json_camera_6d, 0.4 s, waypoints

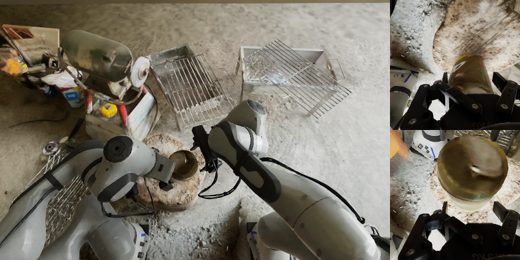R 6 119 907, -51 55 66, -40 -84 38, 88. L -102 154 855, 22 32 92, -39 -83 39, 88. Camera 1158, 1 -50 -87
{"right": {"position": [0.006, 0.119, 0.907], "rotation": [-0.760, 0.067, -0.647, -0.398, -0.835, 0.380], "gripper": 0.088}, "left": {"position": [-0.102, 0.154, 0.855], "rotation": [-0.892, 0.448, 0.060, -0.393, -0.834, 0.388], "gripper": 0.088}}

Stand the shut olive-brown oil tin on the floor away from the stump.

{"right": {"position": [0.006, 0.118, 0.907], "rotation": [-0.760, 0.067, -0.647, -0.397, -0.835, 0.380], "gripper": 0.088}, "left": {"position": [-0.101, 0.155, 0.871], "rotation": [-0.893, 0.447, 0.061, -0.393, -0.836, 0.383], "gripper": 0.088}}
